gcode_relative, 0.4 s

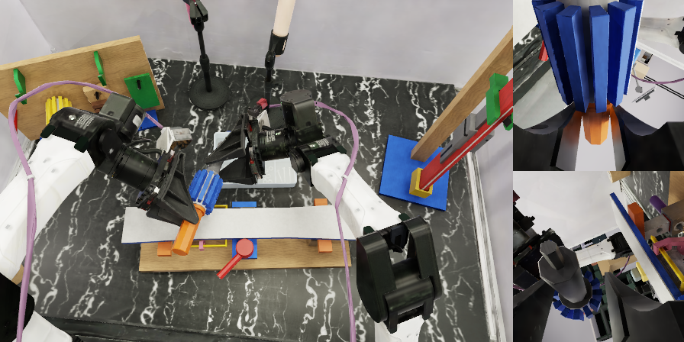R 369 57 211, -15 97 -21, -28 -25 -93, 48. L 251 84 249, -19 -85 -48, 9 -51 86, 26. Camera 57 -41 893, 41 3 -91, 10 -100 1

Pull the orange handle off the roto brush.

T1 G91 G1 X-0.3 Y0.0 Z0.0
T2 G91 G1 X0.0 Y0.0 Z0.0 A0.0 B0.0 C0.0 S0.0
